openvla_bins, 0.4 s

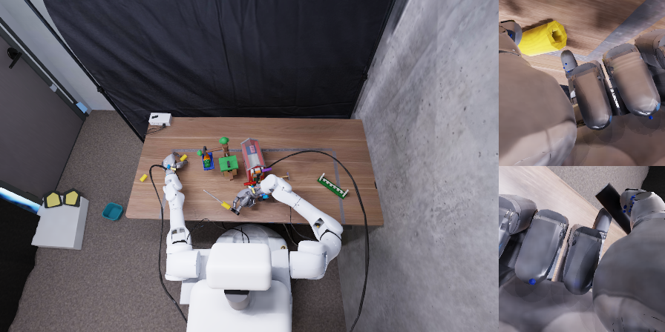R -73 247 1404, -38 92 -1, 25 9 -96, 14, tips -53 -151 231, -51 -173 231, -28 -145 135, -6 -146 132, 13 -153 122. L -423 -41 1642, 30 3 95, -81 -51 28, 45, tips -74 140 219, -75 197 220, -37 152 123, -16 154 122, 3 162 113. Camera 1455, -2 -46 -89

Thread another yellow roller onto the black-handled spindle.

128 128 128 128 128 128 0 128 128 128 128 128 128 128 128 128 128 128 128 128 128 128 130 124 134 128 127 126 118 128 128 128 128 128 128 128 128 128 128 128 128 128 128 128
